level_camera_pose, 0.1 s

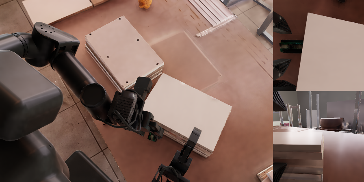R 203 873 251, 49 29 82, -14 96 -25, 103. L 54 908 260, 34 94 -6, 89 -34 -29, 57. Camera 978, 0 90 43, 100 0 0
R551718313549529582486596475103 L514727315534594494589466471057

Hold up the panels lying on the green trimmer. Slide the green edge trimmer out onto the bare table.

R551718314549529582486596475103 L514728315534594494589466470055
